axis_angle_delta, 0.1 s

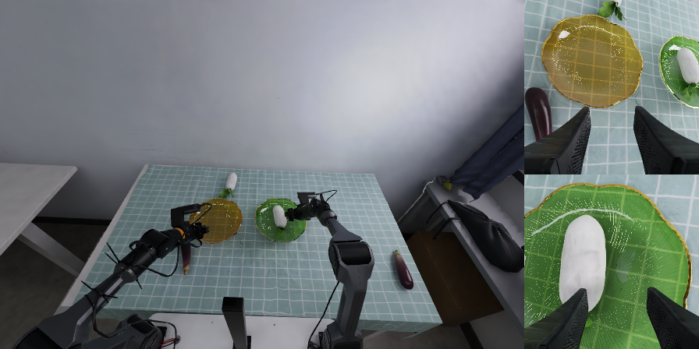R 468 -198 81, 40 27 -87, 22 -96 -19, 53. L 298 180 219, 63 -21 -75, 4 -95 30, 39. Camera -110 -38 927, 70 -1 -71, 3 -100 3

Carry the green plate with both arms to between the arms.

right position: 1.9 -3.2 0.1; rotation: 0.95 0.12 0.28 7.3; gripper: 3.2
left position: 4.8 -5.5 -1.4; rotation: -0.35 0.88 0.33 10.4; gripper: 3.0
